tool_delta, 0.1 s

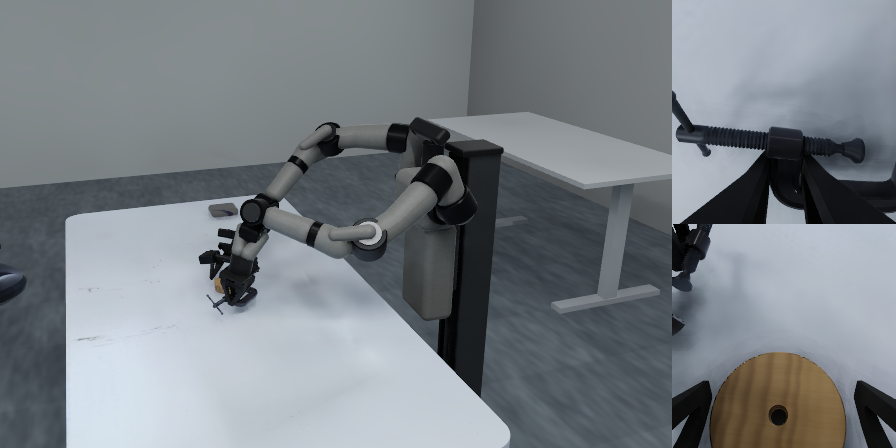R -301 790 1728, -29 61 -74, -93 -1 37, 89. L -263 786 1585, -25 97 8, 34 0 94, 19. Base. Camera 823, 0 34 94, 100 0 0

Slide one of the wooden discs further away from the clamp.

R493498499500499500501 L487497516500491497481
